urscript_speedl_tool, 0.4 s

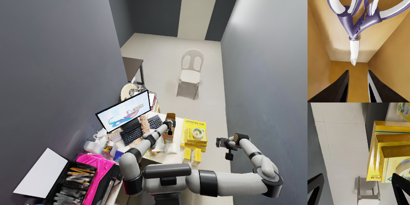R 505 959 351, 4 98 20, -98 0 21, 89. L 143 1162 664, 4 83 55, -100 0 8, 24. Camera 1231, -2 77 63, 100 2 0

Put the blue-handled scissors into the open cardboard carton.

speedl(in_tool([0.000, 0.000, 0.000, 0.00, 0.00, 0.00]), a=5) # right
rq_move(0) # right
speedl(in_tool([-0.007, -0.002, -0.018, 0.00, 0.02, -0.04]), a=5) # left
rq_move(185) # left
